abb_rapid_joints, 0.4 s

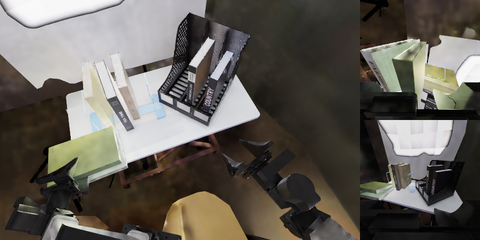R joints 43 79 32 42 -3 0, 304 40 165, 70 71 -8, 72 -70 0, 74. L joints 87 88 34 8 56 -53, 174 521 90, 85 34 -40, 34 22 92, 74. Camera 93 168 744, 44 8 -90, 19 -98 0
T_ROB_R: MoveAbsJ [42.5,79.0,32.4,41.9,-3.4,-0.5], vmax, fine, tool0;
T_ROB_R: g_MoveTo 74.0;
T_ROB_L: MoveAbsJ [87.3,87.6,33.7,7.8,56.4,-53.2], vmax, fine, tool0;
T_ROB_L: g_MoveTo 74.0;

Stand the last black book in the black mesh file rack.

T_ROB_L: MoveAbsJ [98.8,84.0,31.9,-9.5,62.1,-34.5], vmax, fine, tool0;
